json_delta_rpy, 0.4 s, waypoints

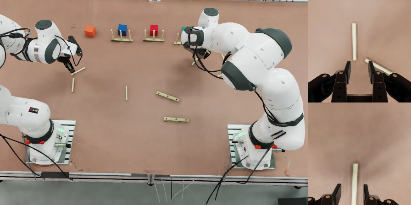R 482 -257 45, 0 0 -100, 57 82 0, 38. L 363 459 74, 0 0 -100, -82 -58 0, 35. Camera -315 0 1169, 40 -1 -91, 2 -100 2

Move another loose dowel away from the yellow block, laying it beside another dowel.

{"right": {"position": {"x": 8.3, "y": -2.3, "z": -23.8}, "rotation": {"roll": -0.1, "pitch": -0.3, "yaw": -1.0}}, "left": {"position": {"x": -0.1, "y": 0.0, "z": -0.1}, "rotation": {"roll": 0.0, "pitch": -0.1, "yaw": 0.1}, "grip": 0.41}}
